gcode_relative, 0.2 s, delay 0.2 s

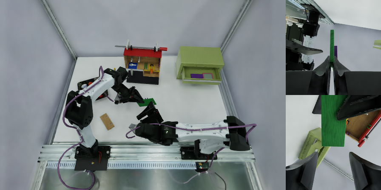R 187 -39 216, 87 23 -44, 30 46 84, 63. L 246 24 181, -32 -67 -67, 95 -24 -21, 6. Camera -174 2 951, 51 1 -86, 1 -100 -1

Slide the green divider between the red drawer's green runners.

T1 G91 G1 X3.8 Y-4.4 Z-1.1 A-0.6 B1.0 C0.1 S62.5
T2 G91 G1 X9.9 Y-0.9 Z4.6 A4.1 B-6.2 C-3.4 S0.0
